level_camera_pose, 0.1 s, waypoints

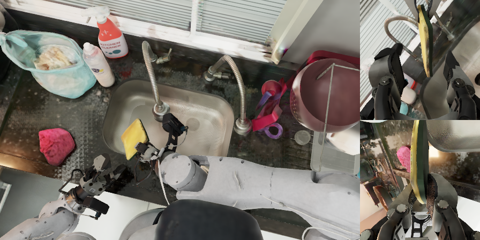R -121 903 152, -58 69 43, 58 72 -37, 12. L -196 938 107, 72 -25 65, 58 73 -36, 49. Camera 1094, 0 97 25, 100 0 0
R470726288442569543558572463012 L451734277572475565558573464049

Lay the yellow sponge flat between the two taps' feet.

R470726288441568543559573464000 L457733282572476565557574464050
